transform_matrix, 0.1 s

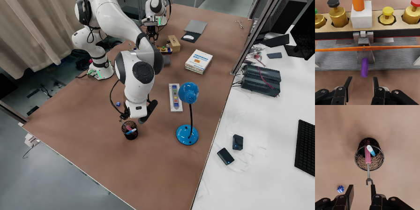R 536 -879 235, -35 0 -94, 1 -100 0, 33. L 210 -73 100, 33 -54 -77, -87 -50 -3, 38. Camera 856 -1152 849, -28 52 -81, 88 47 -1
right matrix: 0.936 0.008 -0.353 0.536 0.008 -1.000 -0.001 -0.879 -0.353 -0.001 -0.936 0.235; gripper: 0.033
left matrix: 0.368 -0.868 0.333 0.210 -0.678 -0.495 -0.542 -0.073 0.636 -0.026 -0.771 0.100; gripper: 0.038

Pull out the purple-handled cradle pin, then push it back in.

right matrix: 0.936 0.007 -0.353 0.536 0.007 -1.000 -0.002 -0.880 -0.353 -0.001 -0.936 0.236; gripper: 0.032
left matrix: 0.387 -0.864 0.322 0.212 -0.664 -0.504 -0.553 -0.078 0.639 0.000 -0.769 0.093
